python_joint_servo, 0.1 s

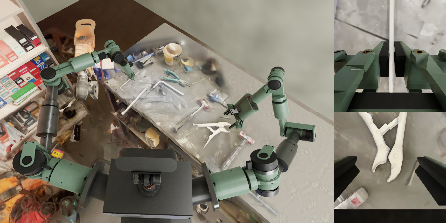R joints 144 -42 -91 -102 101 130 -42, 350 -382 82, -7 33 -94, 97 23 0, 73. L joints -5 67 -1 -63 -95 71 -17, 672 190 23, 20 -16 -97, -61 -79 0, 6. Camera -161 -46 1072, 49 0 -87, 3 -100 2
right.servo_j([2.511, -0.733, -1.584, -1.780, 1.756, 2.270, -0.729])
right.gripper.move(0.073)
left.servo_j([-0.087, 1.166, -0.010, -1.095, -1.658, 1.243, -0.295])
left.gripper.move(0.006)

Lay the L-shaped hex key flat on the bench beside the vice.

right.gripper.move(0.075)
left.servo_j([-0.084, 1.166, -0.003, -1.108, -1.645, 1.234, -0.313])
left.gripper.move(0.000)
